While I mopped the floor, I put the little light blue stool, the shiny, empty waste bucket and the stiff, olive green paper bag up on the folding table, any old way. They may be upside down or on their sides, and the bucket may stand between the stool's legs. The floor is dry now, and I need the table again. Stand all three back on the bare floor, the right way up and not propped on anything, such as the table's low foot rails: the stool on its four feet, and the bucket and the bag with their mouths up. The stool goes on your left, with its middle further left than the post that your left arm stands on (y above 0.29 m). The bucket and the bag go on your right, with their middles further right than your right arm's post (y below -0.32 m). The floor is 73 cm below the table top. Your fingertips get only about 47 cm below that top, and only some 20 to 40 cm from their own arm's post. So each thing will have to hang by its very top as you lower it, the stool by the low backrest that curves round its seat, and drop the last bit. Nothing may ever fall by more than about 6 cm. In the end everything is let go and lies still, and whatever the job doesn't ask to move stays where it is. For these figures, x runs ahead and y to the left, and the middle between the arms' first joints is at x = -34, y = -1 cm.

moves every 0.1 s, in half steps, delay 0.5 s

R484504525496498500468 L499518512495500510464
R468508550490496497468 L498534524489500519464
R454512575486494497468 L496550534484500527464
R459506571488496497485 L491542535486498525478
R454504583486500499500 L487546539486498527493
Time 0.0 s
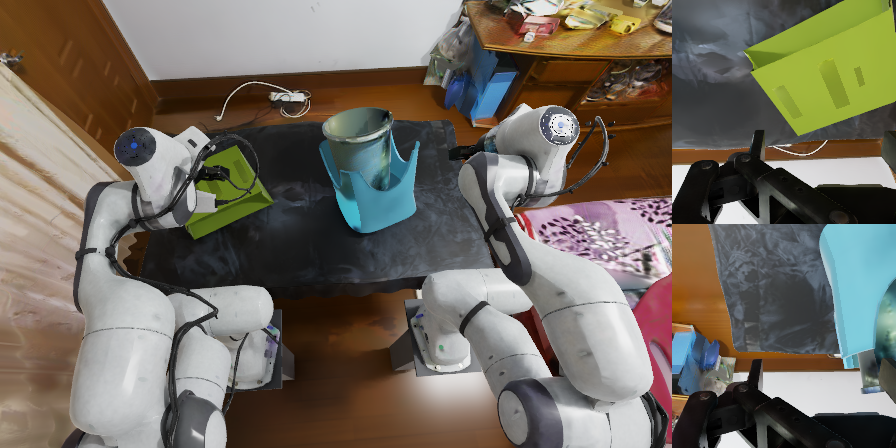C563 R588682394496586551400500492088e587642242 L412687380496589545400497497089e432640232

R450504587486500499500 L483548541484498529500
R441504594486502499500 L481550543484500533500
R450500577488502501500 L483536537488500525500
R448502580488502501500 L485536539488500527500
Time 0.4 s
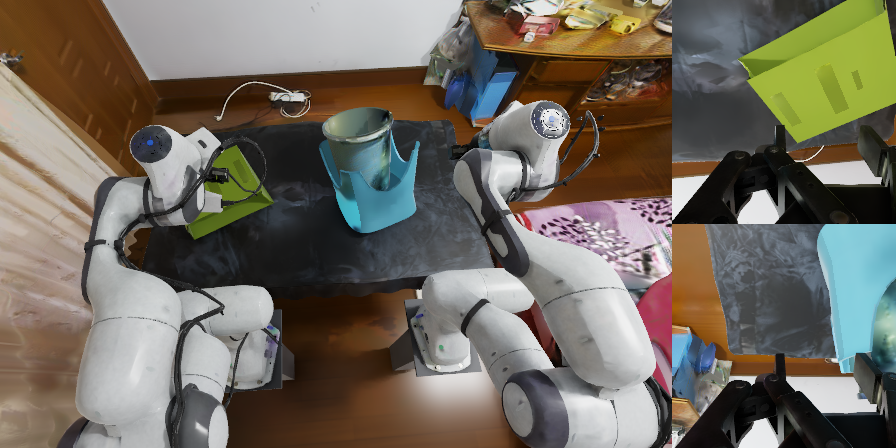C563 R586684396496587549401501490056e588639245 L413690381492590542400492498059e433638234

R448504584488502501500 L485538541488500529500
R441504590488502501500 L485546543488502533500
R448502574490502501500 L487536537490502525500
R446506580490502501500 L489540537490504527500
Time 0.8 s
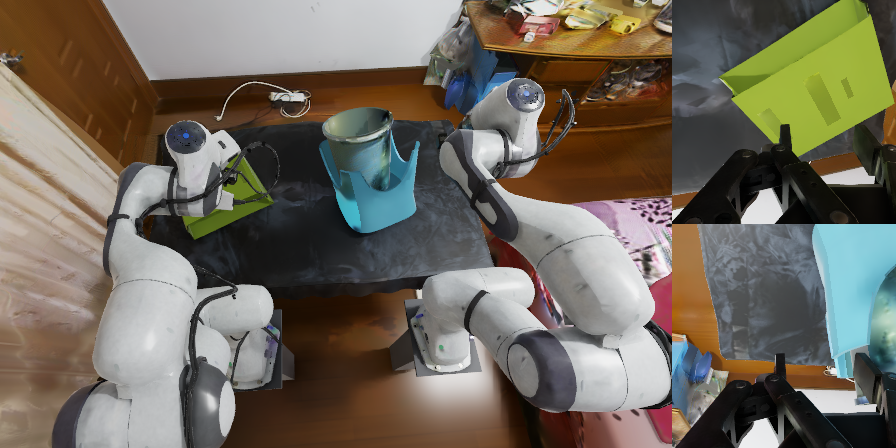C563 R580686406497590543401503489056e588628258 L413698385480592535402479500052e436631243

R444508582490502501500 L487544539490504529500
R439508590490502501500 L489550539492504533500
R449506572492502503500 L493540536494504526500
R446508576490502503500 L494544534494506524500
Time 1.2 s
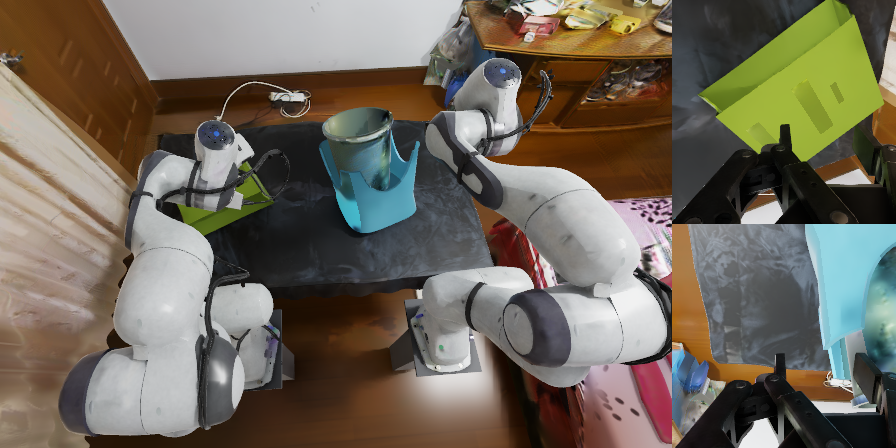C563 R573689417499593537401504488056e586620274 L412706389467590528407465503052e440625253

R444510578490502501500 L492546533494508526500
R438510586488502501500 L490554533496510532500
R449508568490502501500 L494544530496508524500
R449510572490502501500 L498556526498510526500
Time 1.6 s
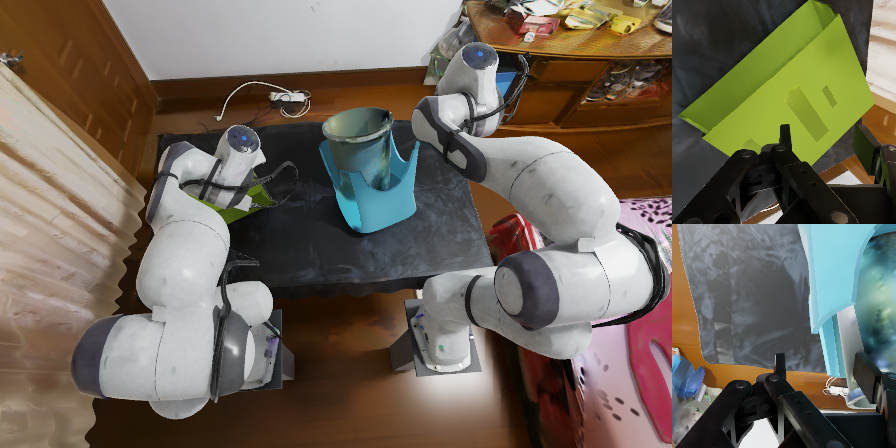C563 R567691425500594533401504488056e584616285 L411712391456586525412453507052e443621261

R448512574490504499500 L496564524498514532500
R453508565490504499500 L496556522500514528500
R451510569490502499500 L499572514500518530500
R453510571490502497500 L497582510502524534500e481488599
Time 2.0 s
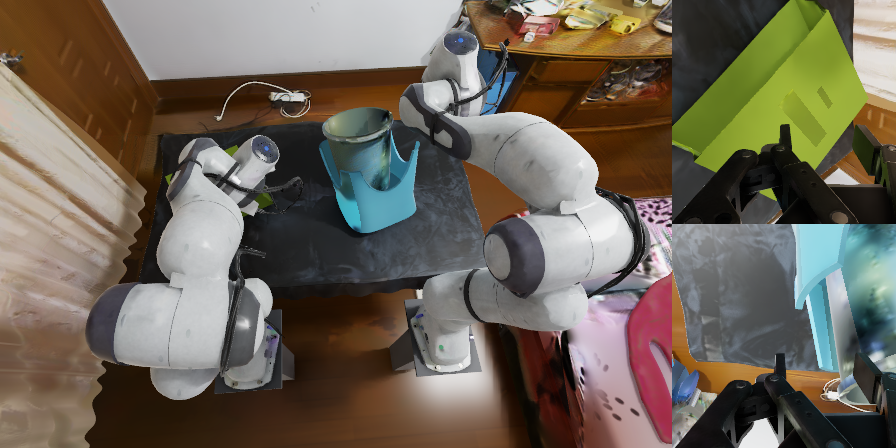C563 R560693436500596529401504487056e582614300 L411721394444579524421440513052e446618272

R455510571492502497500 L492590497505530538500e472490604
R457510569492502497500 L491598485505532538500
R470504552494502496500 L495572488504522524500
R479500541494504496500 L493562485507522521500
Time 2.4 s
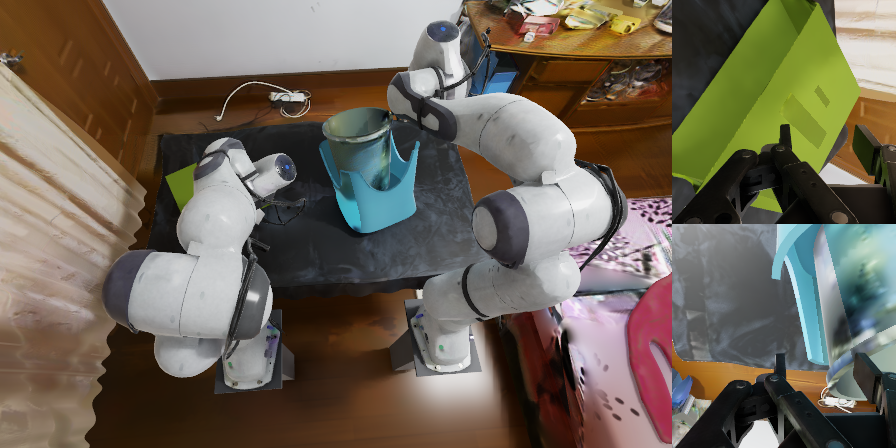C563 R553696445500597526401503487056e579614312 L410729396433570527433428518052e448617282

R486496531496504496500 L491548487507524519500
R488494525 L485544483509524519500
R491492519 L491534483507518513500
R493492516 L493528481507516511500
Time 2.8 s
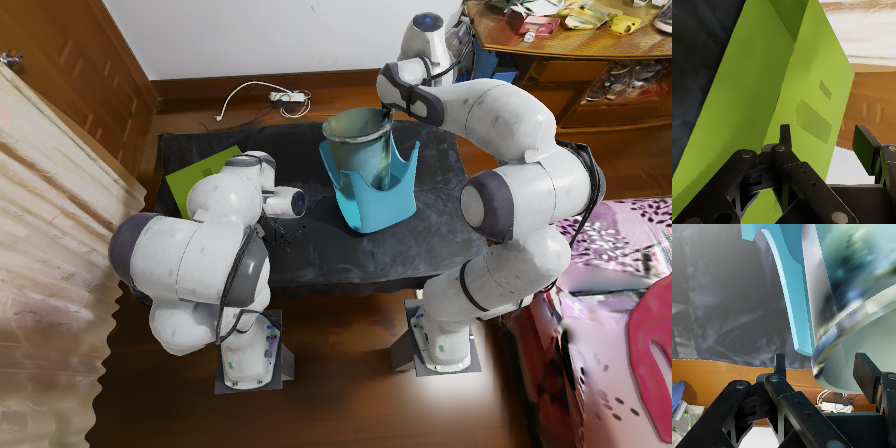C563 R547699453499598522401502487056e577616323 L409741395426554539452416525052e446615294

R495492512 L493522485507516509500
R495492512 L491518485507516509500
R495492510 L491518483506514506500
R495492510 L491516483506512506500
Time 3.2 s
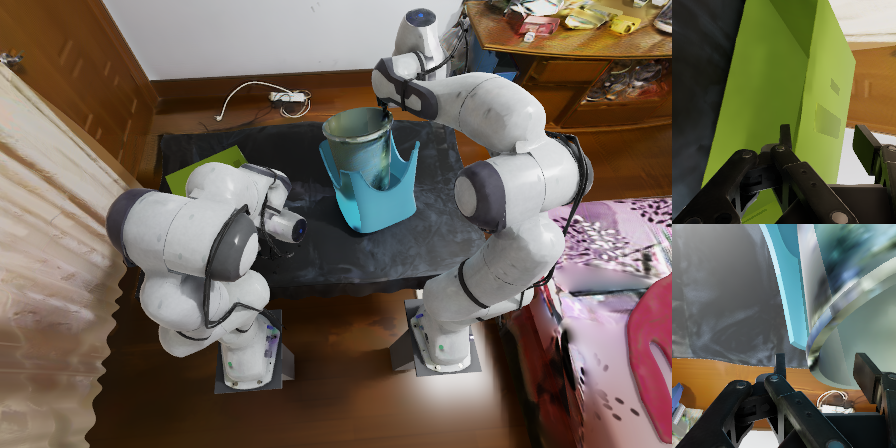C563 R545701457500598521401502487056e576618328 L408748392426546549463411527052e441615304

R495492510 L493516485506512506500
R497494510 L493514487506512506500
R497494510 L493516487506512504500
R497494510 L495512492504508502500
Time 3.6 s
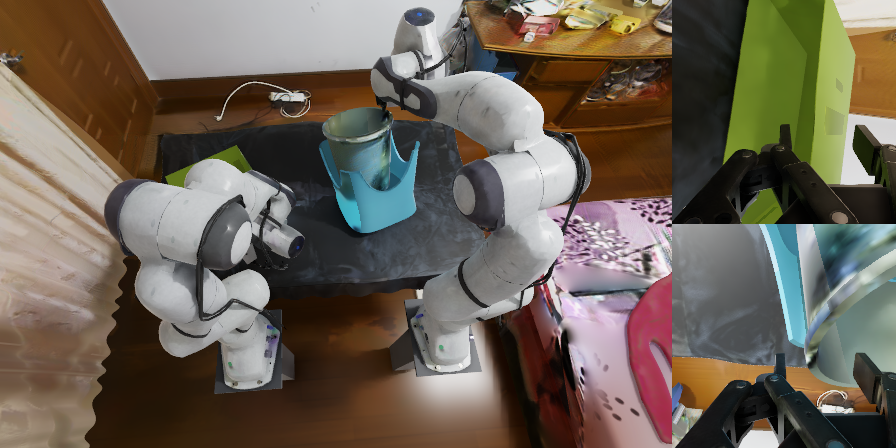C563 R544701457500598521401502487056e576618329 L407751390428541556469409527052e439616308

R495494510 L496510494504506502500
R497496508 L498504498
R500498504
hold
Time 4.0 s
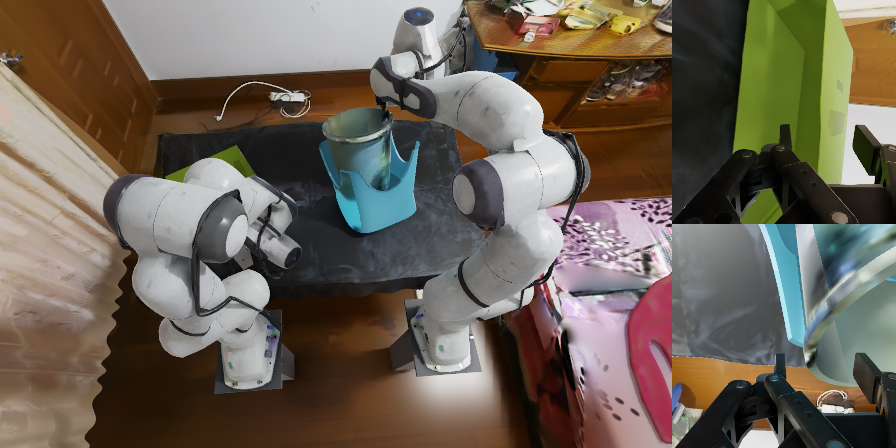C563 R544701458500598521401503487056e576618330 L406753388430538560474407527052e437616311

hold
hold
L498504498
L498504498
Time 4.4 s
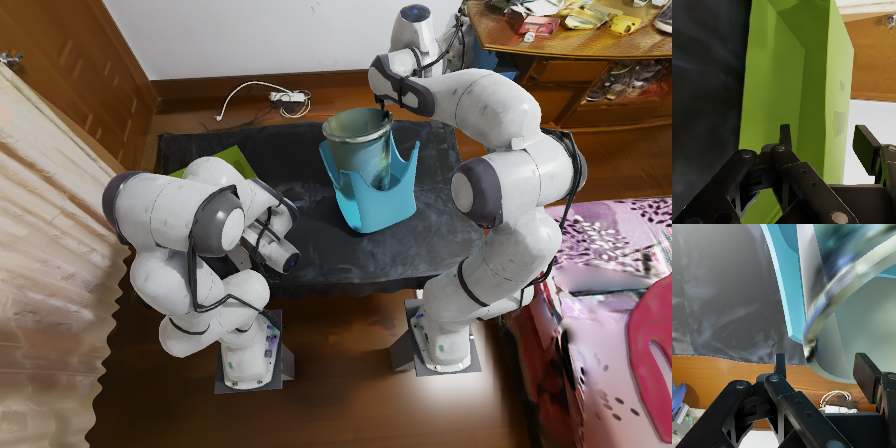C563 R544700459501598520401504488056e575618331 L406754387430537561475407527052e435616313

hold
hold
hold
hold
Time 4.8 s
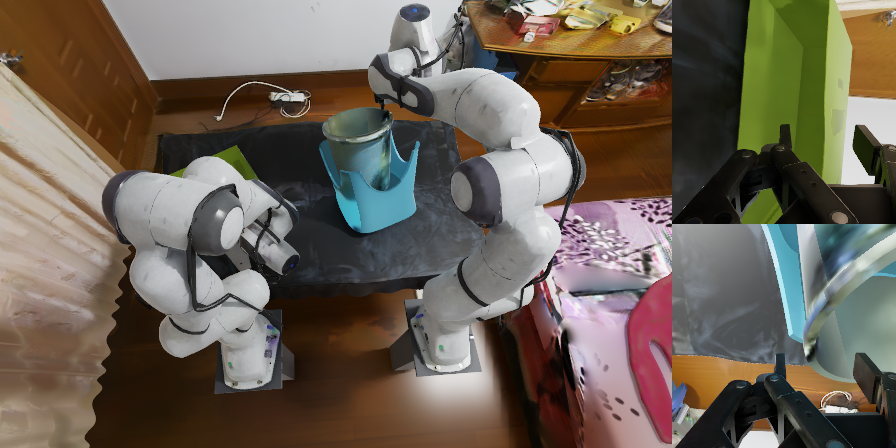C563 R544700459502598520401504488056e575619332 L406754387431536563476407526052e435617314

hold
hold
hold
hold
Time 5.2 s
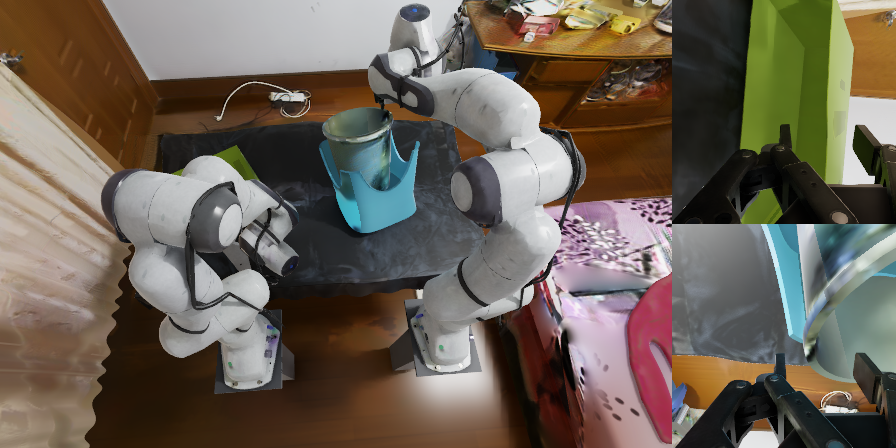C563 R544700459502598520401504488056e575619331 L406754387431536563476407526052e434617315

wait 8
R502522494 L486496523498498500500
R505542492502498500500 L477494540
R504544494 L473496538
R502548498 L467504538496496500500
R502544500 L468514532494496498500
R502540502 L472522528492498497500
R502536504 L474524524490498497500
R502530506 L479524518490498497500
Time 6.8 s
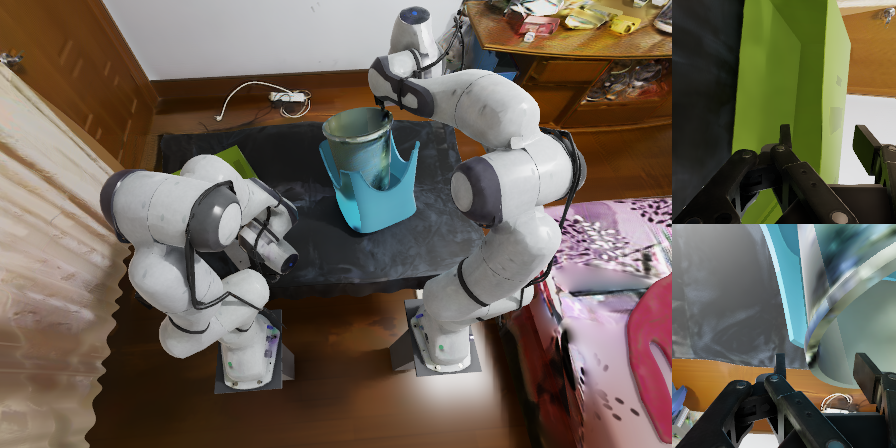C563 R544702458502598519401504488056e575619331 L405753390431535564476406525052e433617315

R499526508 L483522517492498499500
R499524508 L485520515492498499500
R499524510 L485520515494498500500
R499524510 L483518515494498500500
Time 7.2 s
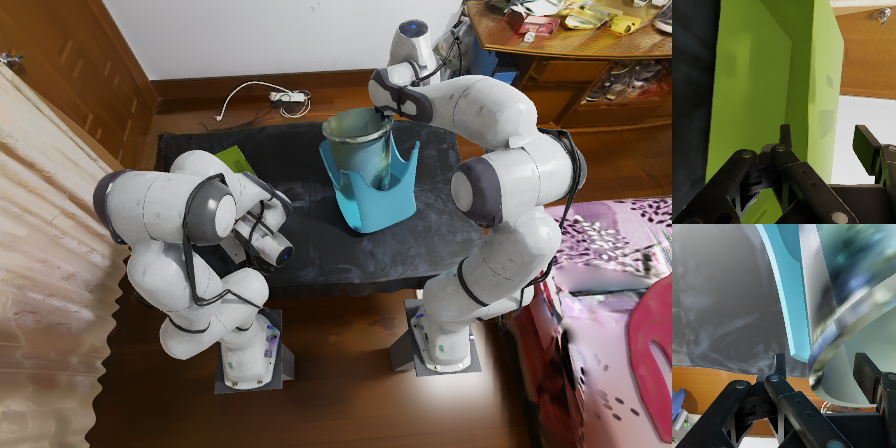C563 R544708457502598519401504488056e575619331 L401752395431534564476406523052e431617317

R499520512 L483516513494498500500
R499520514 L485516509494498502500
R499514514504500502460 L490514505494500502460
R499512516504500502460 L492514503494500502460
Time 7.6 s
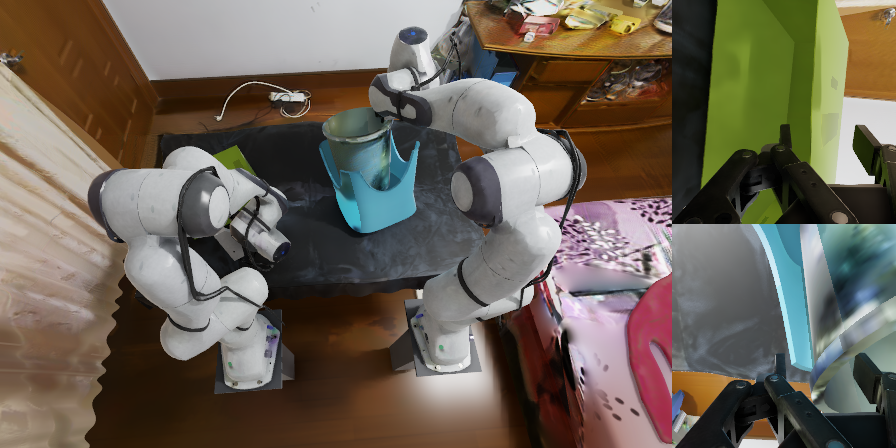C563 R545712456502598519401504488056e575619331 L399753397431535563475406525052e427618319

R497510516504500502460 L494512502494500502460
R497508516504500502461 L492512501494500502462
R497510514502500500477 L492510501494500502477
R497510512502500500484 L494510502496498502488
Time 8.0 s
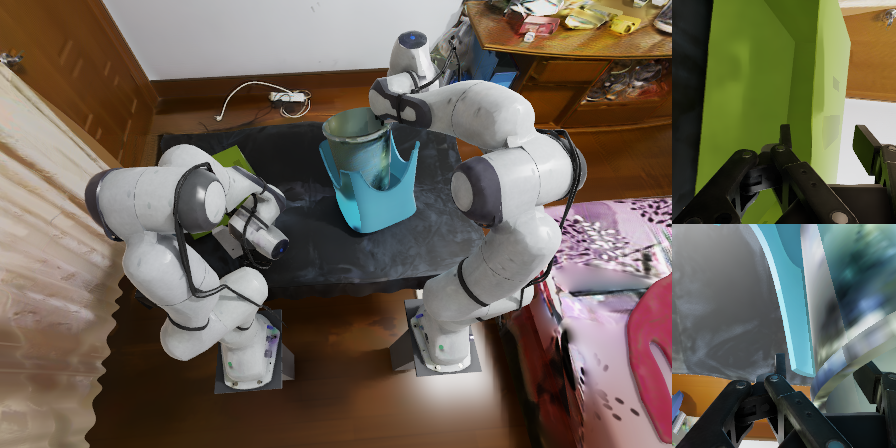C563 R545714455502598520401504487056e575619331 L397754399431535563475406524052e425619321

R497512510500500500495 L496510500496498500491
R497510508500500500495 L498512498496498498491
R500508504500500500495 L500512496496498498491
R500508502 L502510494
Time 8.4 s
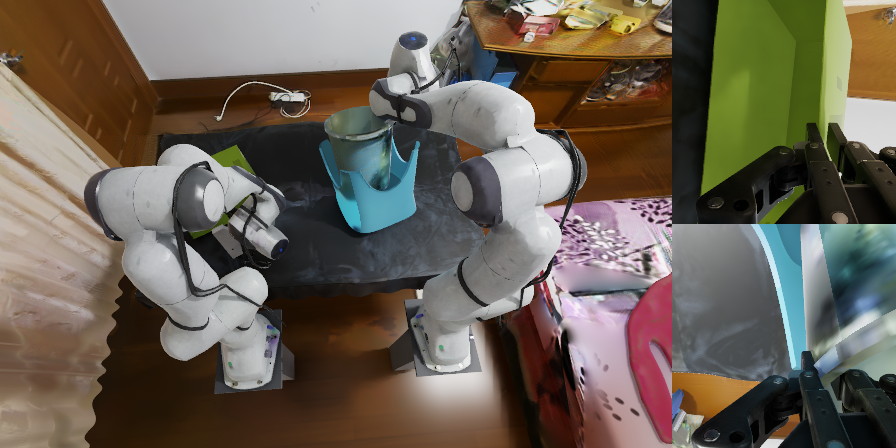C563 R545714456501598521401504488010e575619331 L397754400431535563475406525011e425619321

R500506500 L502510494
R500506500 L502510494
R502504498 L502510494
R502504498 L502510494
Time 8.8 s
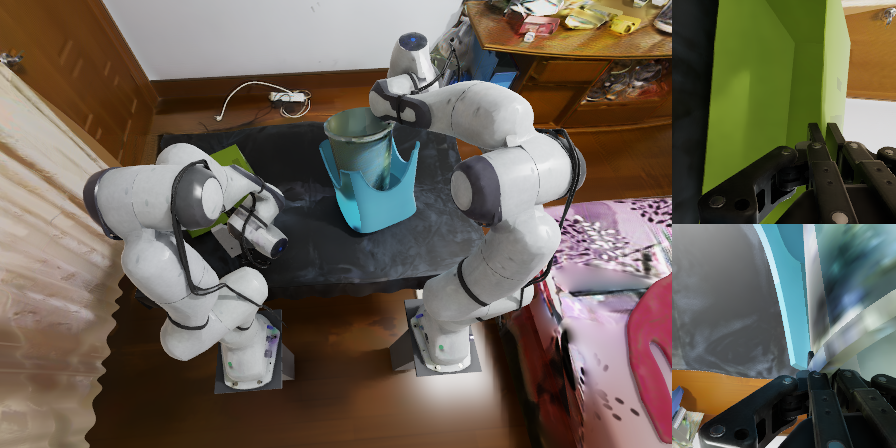C563 R545715457501598522401504488005e575619332 L396754400430535563476406525009e424619322

R502504498 L502510494
R502504498 L502510494
R502504498 L502508494
R502504498 L502508494
